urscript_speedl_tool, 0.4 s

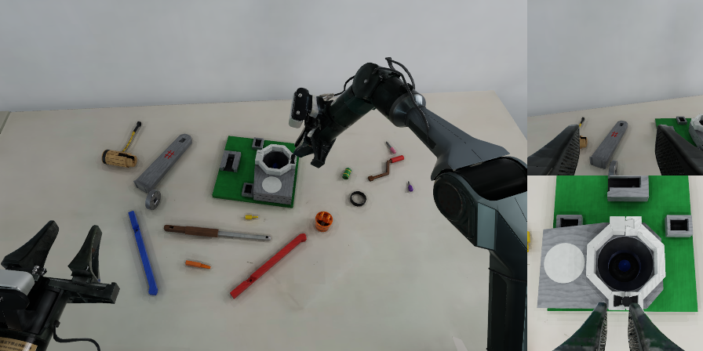R 79 595 479, -50 86 8, 16 1 99, 17. L -254 428 197, 8 9 99, 99 7 -9, 54. Camera 714, 0 83 56, 100 0 0

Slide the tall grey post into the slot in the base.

speedl(in_tool([0.050, -0.074, -0.072, 0.06, 0.08, 0.17]), a=5) # right
rq_move(211) # right
speedl(in_tool([0.030, -0.011, 0.085, -0.01, -0.34, 0.10]), a=5) # left
rq_move(120) # left
